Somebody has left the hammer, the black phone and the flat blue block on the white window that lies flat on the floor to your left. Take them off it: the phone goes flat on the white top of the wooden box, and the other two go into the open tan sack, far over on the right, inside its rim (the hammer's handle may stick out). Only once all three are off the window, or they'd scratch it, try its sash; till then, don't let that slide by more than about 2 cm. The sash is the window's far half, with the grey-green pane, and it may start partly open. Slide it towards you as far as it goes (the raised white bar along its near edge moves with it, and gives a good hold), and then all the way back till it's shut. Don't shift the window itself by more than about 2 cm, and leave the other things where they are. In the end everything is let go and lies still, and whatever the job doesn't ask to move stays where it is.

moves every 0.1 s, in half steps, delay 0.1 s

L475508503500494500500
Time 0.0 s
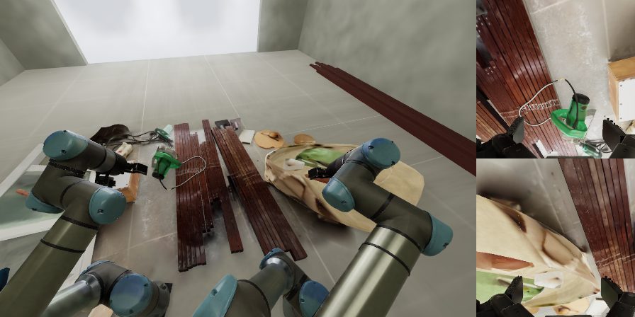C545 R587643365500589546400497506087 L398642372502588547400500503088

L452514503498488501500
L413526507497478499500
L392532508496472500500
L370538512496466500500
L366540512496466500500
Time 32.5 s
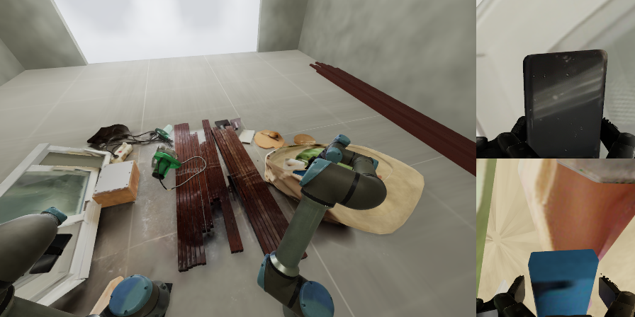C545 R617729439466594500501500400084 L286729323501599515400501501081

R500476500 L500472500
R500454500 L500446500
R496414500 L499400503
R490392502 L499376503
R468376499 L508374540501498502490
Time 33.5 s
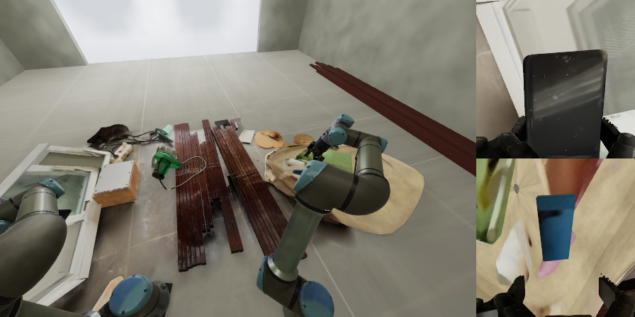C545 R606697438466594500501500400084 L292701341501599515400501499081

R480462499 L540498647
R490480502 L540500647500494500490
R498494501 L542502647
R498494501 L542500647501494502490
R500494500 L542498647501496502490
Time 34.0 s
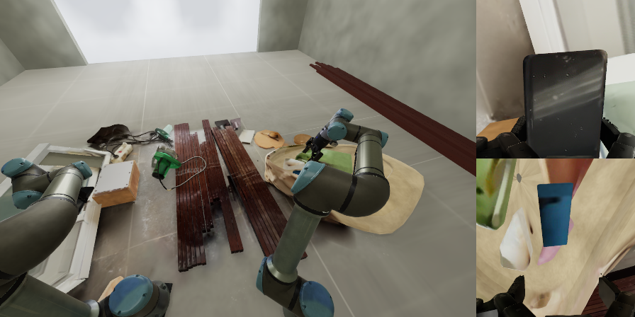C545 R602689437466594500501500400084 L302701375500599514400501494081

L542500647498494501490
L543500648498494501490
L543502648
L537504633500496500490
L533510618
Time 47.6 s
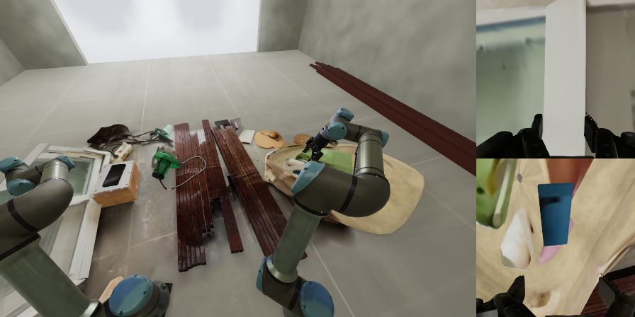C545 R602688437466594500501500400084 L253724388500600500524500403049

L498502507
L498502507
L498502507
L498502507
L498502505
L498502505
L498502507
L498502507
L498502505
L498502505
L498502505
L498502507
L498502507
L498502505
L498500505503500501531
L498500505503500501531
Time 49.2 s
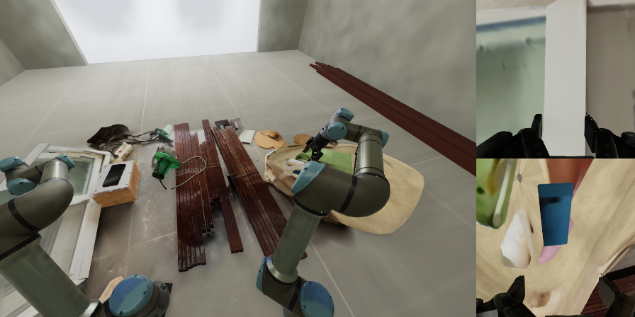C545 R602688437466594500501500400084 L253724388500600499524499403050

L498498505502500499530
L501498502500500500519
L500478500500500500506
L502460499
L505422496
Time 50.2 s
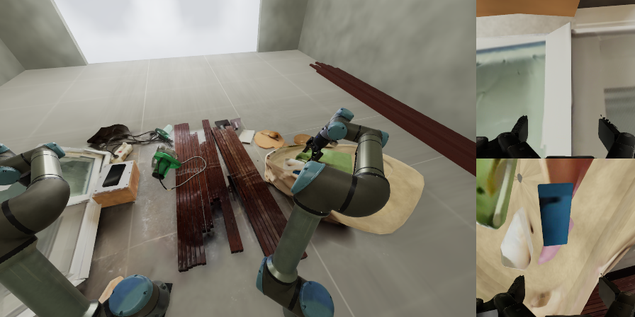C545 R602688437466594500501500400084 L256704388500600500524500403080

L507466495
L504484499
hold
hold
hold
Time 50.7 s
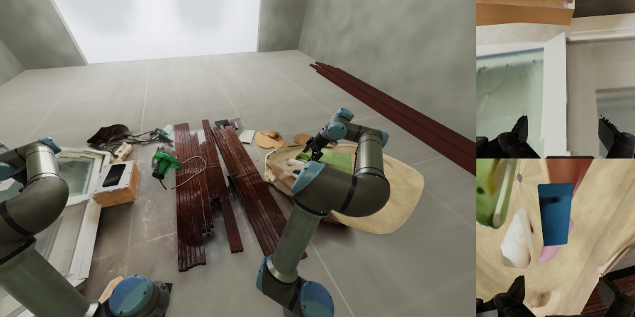C545 R602688437466594500501500400084 L258696387500600500524500403080

hold
hold
hold
hold
hold
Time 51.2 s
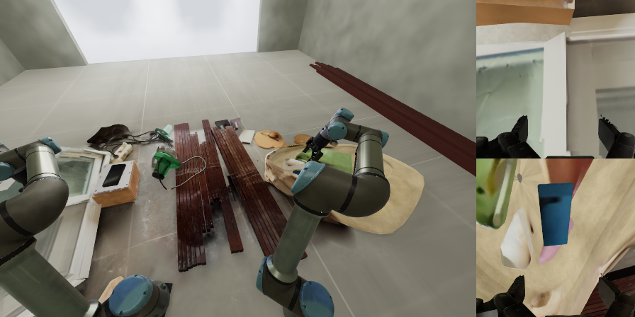C545 R602688437466594500501500400084 L258696387500600500524500403080

hold
hold
hold
hold
hold
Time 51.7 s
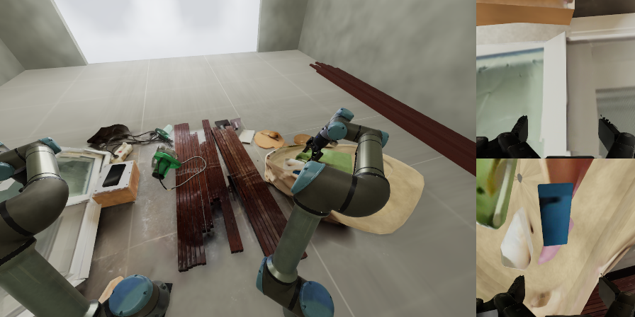C545 R602688437466594500501500400084 L258696387500600500524500403080

done
